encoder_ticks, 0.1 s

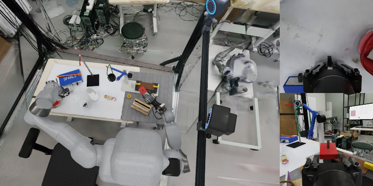R joints -67 67 19 105 17 -12 -30, 510 -42 143, 69 70 -18, 71 -70 -3, 52. L joints -53 -32 145 -61 38 -31 -5, 474 677 50, 26 12 -96, -45 89 -1, 12. Camera 62 -32 1294, 36 2 -93, 10 -99 1
1282,2805,2263,3240,2239,1911,1708,52,1445,1687,3697,1354,2483,1695,1994,12

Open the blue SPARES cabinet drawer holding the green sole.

1282,2805,2263,3240,2239,1911,1708,10,1544,1641,3655,1476,2460,1655,1939,0
